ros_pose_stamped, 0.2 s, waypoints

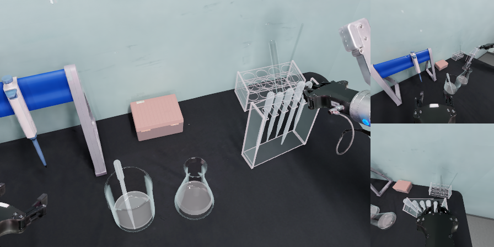R 643 -298 211, 83 22 -51, 25 -97 0, 10. L 514 256 224, 76 -40 -51, -46 -89 0, 68. Camera 166 62 799, 60 -13 -79, -22 -98 0
right_pose: {position: {x: 0.6427, y: -0.2979, z: 0.2107}, orientation: {x: -0.862, y: -0.112, z: -0.491, w: 0.062}}
right_gripper: {position: 0.0104}
left_pose: {position: {x: 0.5135, y: 0.2558, z: 0.2238}, orientation: {x: 0.844, y: -0.205, z: 0.482, w: 0.118}}
left_gripper: {position: 0.0680}

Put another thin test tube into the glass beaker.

right_pose: {position: {x: 0.6425, y: -0.2997, z: 0.2534}, orientation: {x: -0.859, y: -0.110, z: -0.496, w: 0.062}}
right_gripper: {position: 0.0084}
left_pose: {position: {x: 0.5134, y: 0.2559, z: 0.2236}, orientation: {x: 0.844, y: -0.205, z: 0.482, w: 0.118}}
left_gripper: {position: 0.0694}
